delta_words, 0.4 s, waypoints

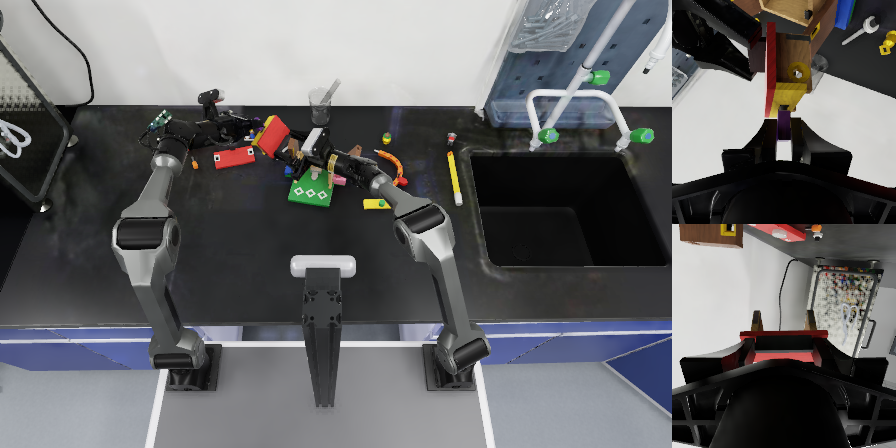R -112 824 711, -89 6 45, -44 13 -89, 58. L -191 776 733, 61 47 64, -77 56 32, 12. Camera 1038, 2 87 50, 100 -2 0

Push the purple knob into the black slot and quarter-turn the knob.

R left 5 up 6 near 5 tipaway 9 cw 9 tipright 2 close 41 L right 4 up 3 away 1 tipnear 8 ccw 10 tipright 1 close 12
